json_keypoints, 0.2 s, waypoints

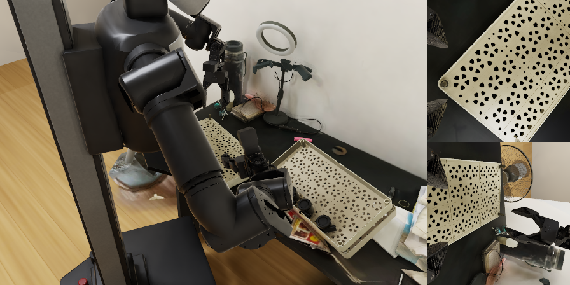R 276 2 132, 8 93 -36, 98 -2 17, 69. L 305 338 86, -17 -25 -95, -83 56 0, 67. Camera -92 -861 886, 25 75 -61, 95 -32 0
{"right": {"points": [265.8, -109.2, 175.2, 231.7, 3.4, 124.7, 319.7, 1.5, 140.0]}, "left": {"points": [325.6, 368.1, 200.7, 269.4, 362.4, 86.3, 341.2, 314.0, 86.2]}}

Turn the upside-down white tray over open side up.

{"right": {"points": [244.5, -124.3, 159.4, 208.6, -13.1, 106.7, 298.6, -16.8, 115.2]}, "left": {"points": [325.6, 368.1, 200.7, 269.1, 362.7, 86.3, 341.7, 313.7, 86.2]}}
